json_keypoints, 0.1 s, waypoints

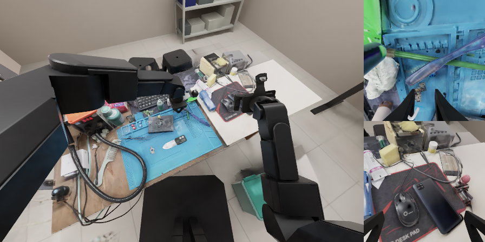R 555 -270 158, 84 -9 -54, 0 -99 16, 99. L 588 31 23, -1 -2 -100, -95 -31 1, 24. Base. Camera 217 23 565, 48 -2 -87, -3 -100 0
{"right": {"points": [454.5, -259.6, 222.4, 555.3, -211.5, 148.4, 554.8, -329.2, 167.1]}, "left": {"points": [589.4, 33.4, 142.6, 567.3, 24.2, 22.9, 609.6, 37.9, 22.3]}, "base": [0.0, 0.0, 0.000]}

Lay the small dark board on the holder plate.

{"right": {"points": [455.5, -258.7, 222.6, 556.2, -210.5, 148.5, 555.8, -328.2, 167.2]}, "left": {"points": [592.0, 34.9, 142.0, 570.4, 25.8, 22.2, 612.6, 39.6, 21.8]}, "base": [0.0, 0.0, 0.001]}
